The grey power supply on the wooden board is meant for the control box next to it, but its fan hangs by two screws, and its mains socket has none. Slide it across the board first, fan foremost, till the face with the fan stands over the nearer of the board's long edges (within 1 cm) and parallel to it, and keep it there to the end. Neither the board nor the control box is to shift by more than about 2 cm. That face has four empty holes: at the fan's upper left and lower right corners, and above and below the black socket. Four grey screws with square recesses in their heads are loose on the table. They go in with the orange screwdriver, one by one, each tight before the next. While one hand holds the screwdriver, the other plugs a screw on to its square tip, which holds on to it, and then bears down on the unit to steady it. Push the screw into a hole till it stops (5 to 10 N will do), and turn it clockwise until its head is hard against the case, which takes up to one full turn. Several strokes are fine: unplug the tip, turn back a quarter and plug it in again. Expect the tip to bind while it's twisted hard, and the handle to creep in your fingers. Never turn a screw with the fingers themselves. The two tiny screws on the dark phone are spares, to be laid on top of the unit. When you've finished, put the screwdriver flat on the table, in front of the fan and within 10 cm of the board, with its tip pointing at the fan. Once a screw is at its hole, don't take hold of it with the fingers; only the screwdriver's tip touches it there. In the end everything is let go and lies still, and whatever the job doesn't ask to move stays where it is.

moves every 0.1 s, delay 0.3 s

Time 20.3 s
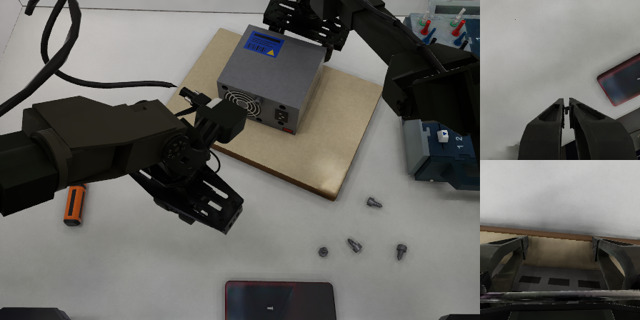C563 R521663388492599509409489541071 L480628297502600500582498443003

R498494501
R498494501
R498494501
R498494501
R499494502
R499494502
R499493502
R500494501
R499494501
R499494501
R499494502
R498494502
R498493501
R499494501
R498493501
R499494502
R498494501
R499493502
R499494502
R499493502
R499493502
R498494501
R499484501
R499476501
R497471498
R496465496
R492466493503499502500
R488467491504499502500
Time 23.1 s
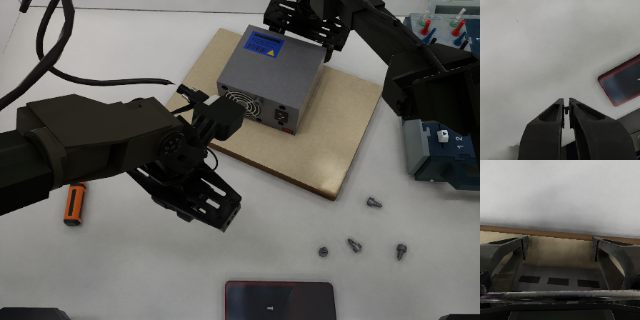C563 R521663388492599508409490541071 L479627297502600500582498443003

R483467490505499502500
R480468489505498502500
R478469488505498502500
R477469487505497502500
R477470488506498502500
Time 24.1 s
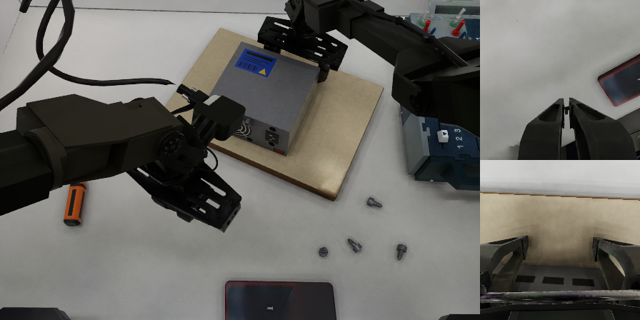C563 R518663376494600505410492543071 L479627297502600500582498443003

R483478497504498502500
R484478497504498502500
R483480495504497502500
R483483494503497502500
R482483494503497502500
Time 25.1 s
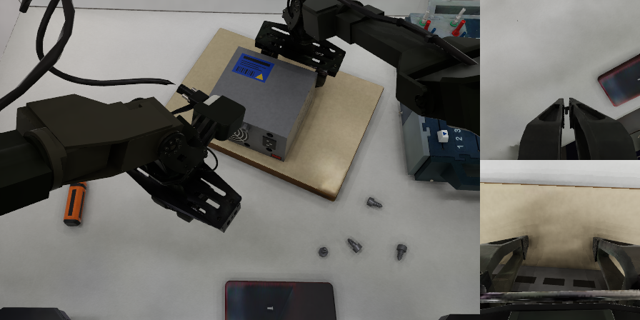C563 R517663375493599509410490543071 L479627297502600500582498443003

R483484495501498502500
R483484495501498502500
R482484495502497502500
R483484496502497502500
R484483496502497502500
R484484495502498502500
R484483496502498502500
R484483496502497502500
R483484496502497501500
R483484496502498502500
R483483496502497502500
R484484496502498502500
R484483496502498502500
R484484495501497501500
R484484496502498502500
R500500500500500500500
hold
R499498500
R499497500
R499488499
R499478499
R495474497
R491467496
R486467496503499501500
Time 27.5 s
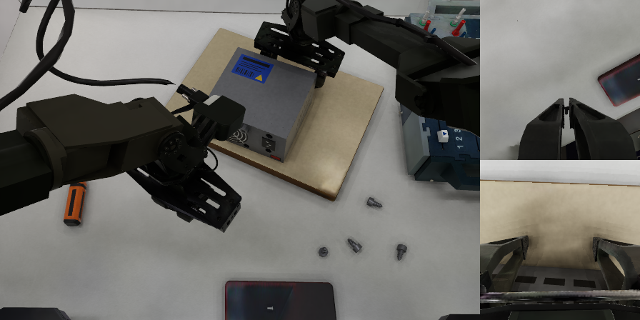C563 R517663374493599508410491543071 L479627297502600500582498443003

R482468496504499502500
R479470495505498502500
R478471495505498503500
R479472496505498503500
R481472497505498503500
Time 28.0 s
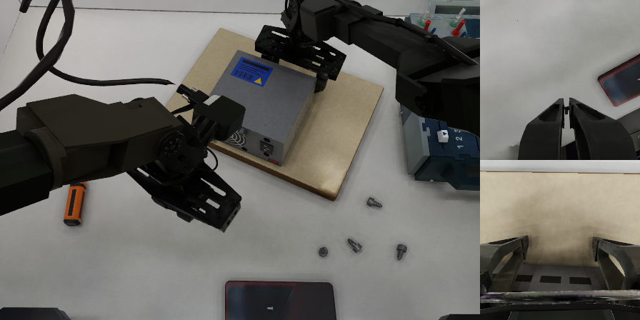C563 R518663371496600504411494545071 L479627297502600500582498443003

R483472499505498502500
R485472501505498502500
R486473502505498503500
R486475501504498503500
R489477503504499503500
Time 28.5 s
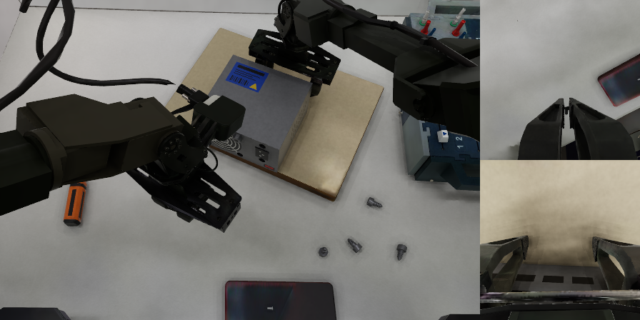C563 R515662369496600505411494544071 L479627297502600500582498443003

R492480504504498502500
R493482504504498502500
R494484504504498502500
R496485505504499502500
R497487506504499502500
R499489506503499502500
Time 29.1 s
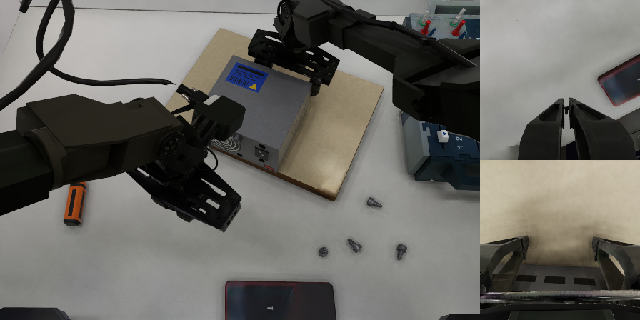C563 R515663369495600505410493544071 L479627297502600500582498443003

R500490506503499502500
R500489506503499502500
R500489506
R500489505
R499489505
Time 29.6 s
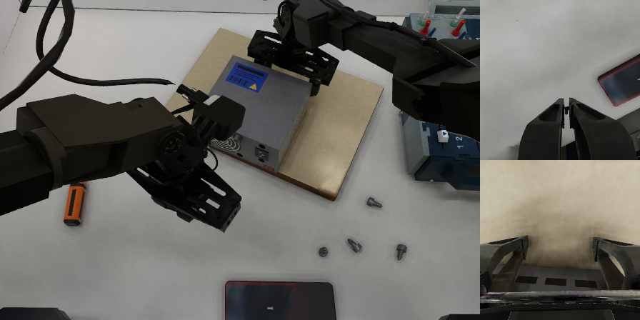C563 R514663369494600506410492543071 L479627297502600500582498443003

R500489505
R499489505
R500489505
R500489505
R500489505
R499489505
R500489505
R500489505
R500489505
R501474507
R502459508
R502445510503500501500
R499447512505500502500
R502439514506500503500
R504433513506500503500
R507426512507501503500
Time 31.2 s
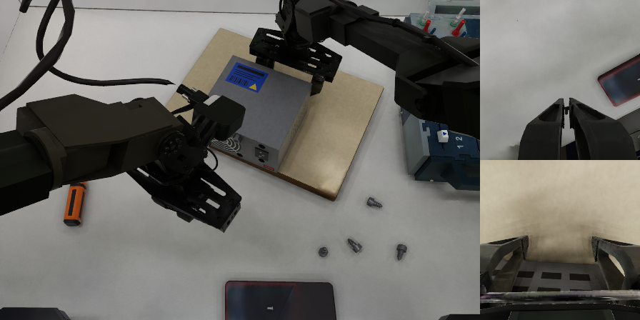C563 R516660368496600502410495543071 L479627297502600500582498443003

R507438512507501503500
R511441506507502503500 L507498514501500498497
R514441498505503503500 L515497526503500497497
R517436492505503504500 L521494537505500495497
R514448495505503503500 L516494529504500496497
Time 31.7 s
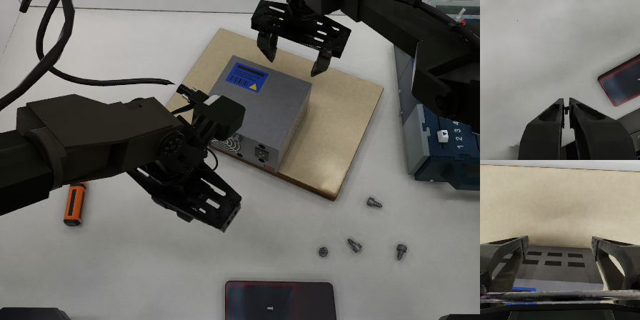C563 R517646369495600502410495542071 L479627298502600500582498443003

R516461486503505504500 L516495530504500496497
R519470476501508505500 L518495535505500496497
R522471470500510506500 L521494541506500495497
R517473480502507505500 L515494531505500496497
R516478478501508506500 L514494532505500496497
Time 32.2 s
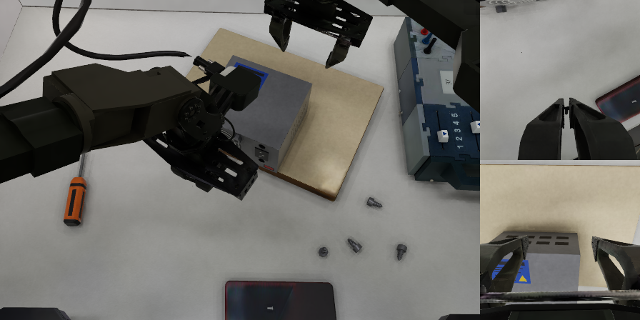C563 R521635363493600501411493546071 L486626309507600505582497442003

R516483472500509506500 L515494536506500496497
R518484468499511507500 L517493543507500495497
R514483479501508505500 L512494532505500496497
R511488477500508506460 L511494534505500496497
R509492472498509507460 L513493538506500496497
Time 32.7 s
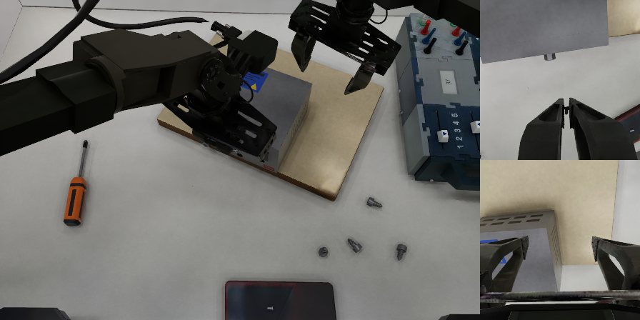C563 R528634350487599496418491556071 L492625322512599511581497442003

R509495467497511509474 L514492544507499495497
R508492478499509507493 L511493533506499496497
R505495479499509507500 L509494534506500497497
R502499474497510508500 L510495539507500496497
R500502469496511509500 L510495546508500496497
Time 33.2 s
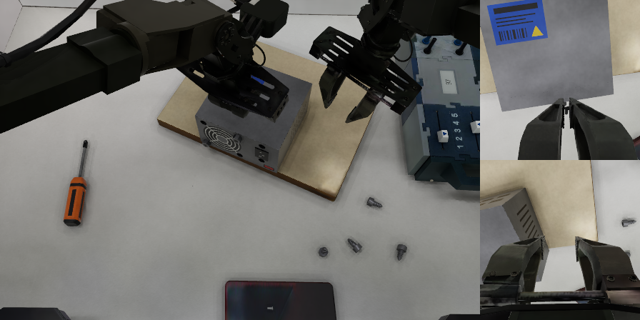C563 R532636337479597490426490567033 L497624336517597518581497442003

R501504467496512509500 L507504536507499496497
R500505466496513509500 L504514524505500497497
R500503471496512508500 L503517515504500498497
R500503470496513507500 L502511510503500499497
R501505468495515507500 L501506506
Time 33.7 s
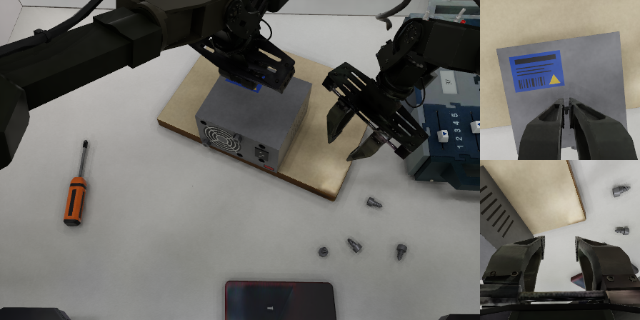C563 R531641323467593485438491578033 L500627349520595525581498442003

R501503471496513506500 L500503504
R503504471496514505500 L500502503
R503505468496515505500 L500504502
R503504472496514504500 L499504502
R501507475497512504500 L499501501
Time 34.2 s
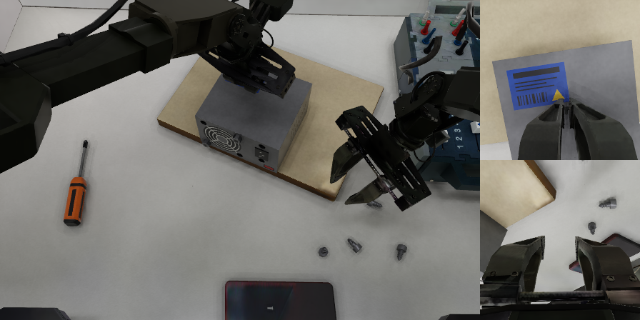C563 R531646309456588482454495589033 L501632351521594527581499441003

R499510479497511503500 L499498501
R499512481498510502500 L499497501
R499509486498508502500 L499498501
R497509491499504501500 L499497501
R496509495 L499497502
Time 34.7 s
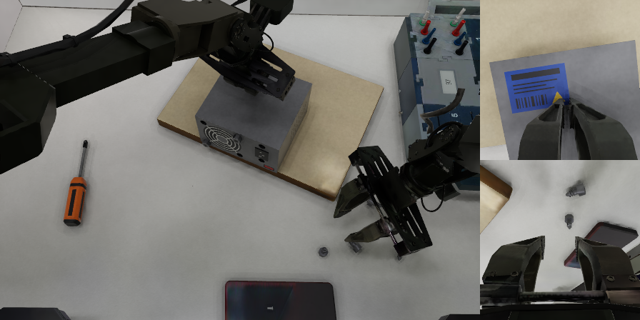C563 R531652297450585484471500596033 L501634352521594527581499441003

R495508497 L499497502
R495507497 L499497502
R495506497 L499497502
R496505497 L500497501
R496505497 L500497501
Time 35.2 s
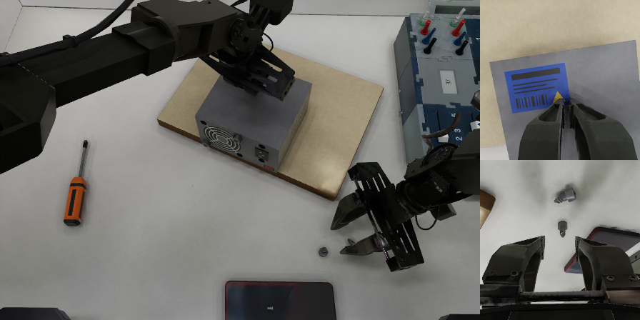C563 R530657295449585486476502597033 L501634352521594527581499441003

R496504497 L500497501
R497501498 L500497501
R499498498 L500497501
R499497498 L500497501
R499497498 L500497501
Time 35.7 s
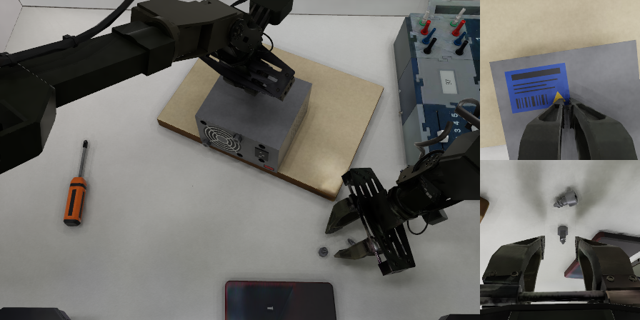C563 R529660294449585486476502597033 L501634352521594527581499441003

R499497498 L500498501
R499497498
R499497498
R499497498
R499497499
R500496499
R500497500
R500497500
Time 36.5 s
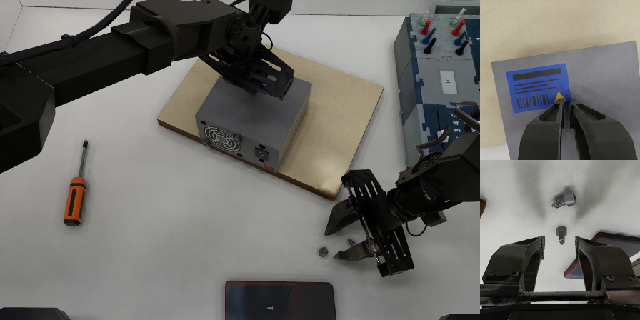C563 R529661294449585485476502597033 L501634352521594527581499442003

R499496500
R500496500 L500503500
R500497500 L500506500
R500497500 L500506500500500500519
R500497500 L499505499499500500519
R500497500 L499505499499500500513
R500497500 L498505499
R500497501 L499505498
R500497500 L500505498
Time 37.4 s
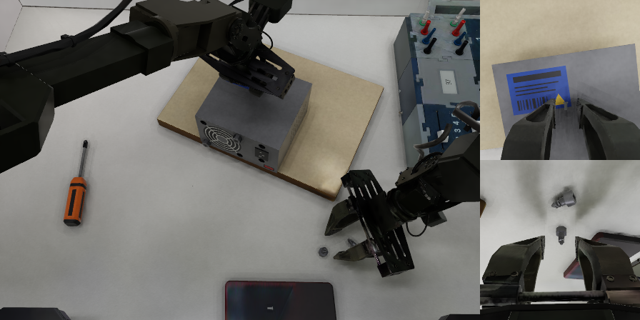C563 R529661294449585485476502597033 L502634352522593528581499442020

L499505499
L502484494499502501507
L505464489499503502507
L512470479499507502500
L520485470499511502500
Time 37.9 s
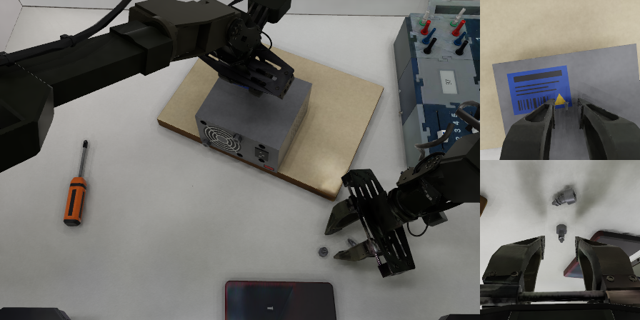C563 R529660294448585486476501597033 L501634352521594528582498442022

L525502462498514503500
L518506471498510503500
L515508469497510503500
L512510465497512504500
L514511459497514504500
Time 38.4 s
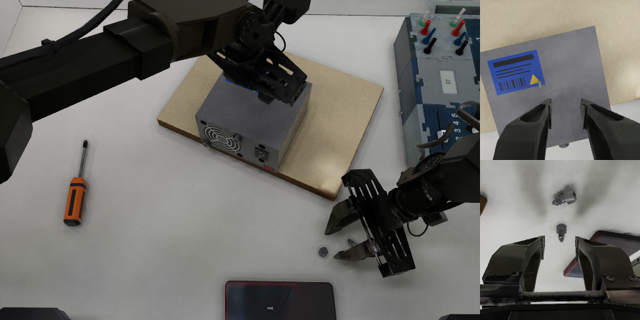C563 R529660294448585486476501597033 L505626343521595523575499434027

L513508469498510503500
L512509468498510503500
L509510464497511504500
L510511457497514505500
L509509468498511503500
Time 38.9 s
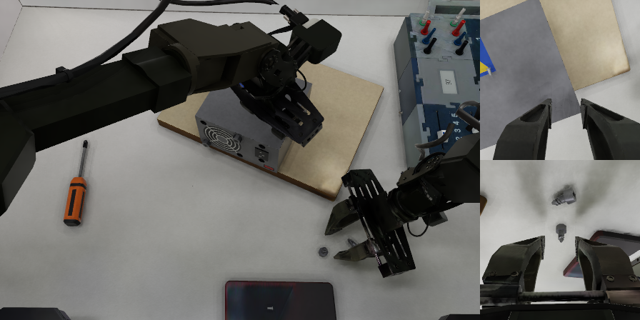C563 R529660294448585486475501597033 L510629330520596518566500425027

L506510467498511503500
L504511464498511504500
L505512457497513505500
L506510467498511504500
L502509467498511504500
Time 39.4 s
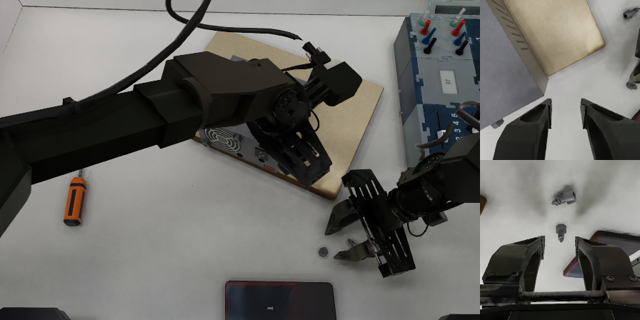C563 R529660294448585486475501597033 L513632317518598512554501416027

L499510463498512505500
L499512456497515506500
L501510466498512504500
L497510467498511504500
L494511464498512505500
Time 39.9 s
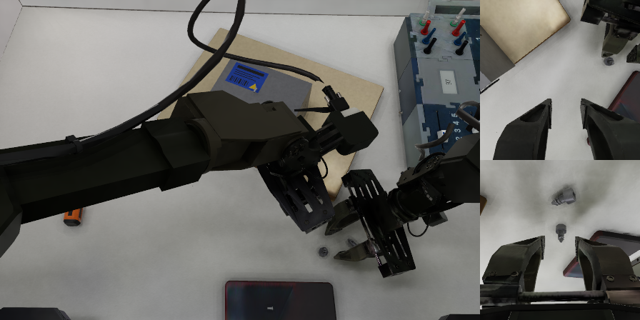C563 R529660293448585486475501597033 L514635303514599507541501409027

L493513457497515506500
L496510467498511504500
L493510468498511504500
L489511465498513505500
L487512459497515506500
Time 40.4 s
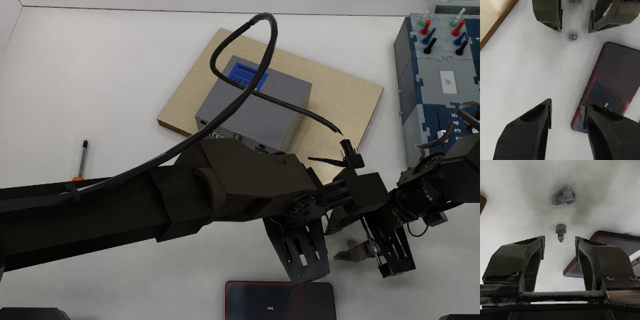C563 R529660293448585486475501597033 L512637288510599503525500403027

L488518461498514506500
L488522468498511506500
L488523475498510505500
L490521481498508504500
L491522487499505504500
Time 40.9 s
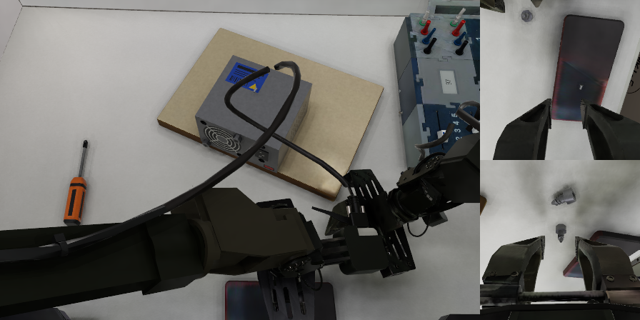C563 R529660293448585486475501597033 L509641275505600500509499400027

L494522491499503504500
L494522493499502504500
L495520494499502504500
L495519495499502503500
L494518494499502503500
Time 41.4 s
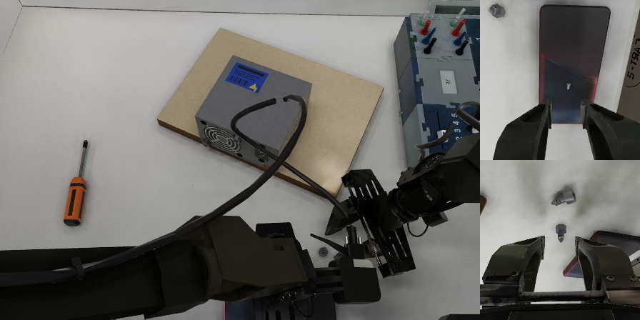C563 R529660293448585486475501597033 L507646270504600499502499400027

L494518494499501503500
L494517494499501504500
L494514494499502504500
L494512494499502503500
L494510494499502503500
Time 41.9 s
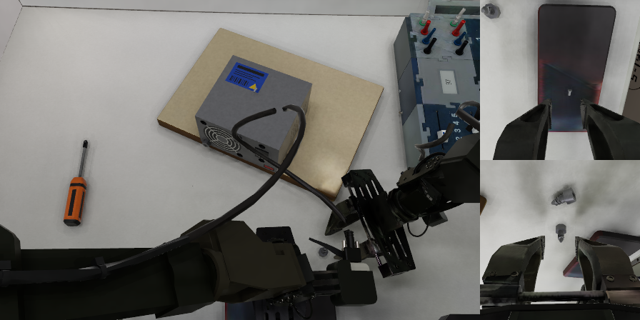C563 R529660293448585486475501597033 L507650270504600499502499400027

L495509494499501503500
L495509494499501503500
L495509495499502503500
L494509495499502504500
L494509494499502504500
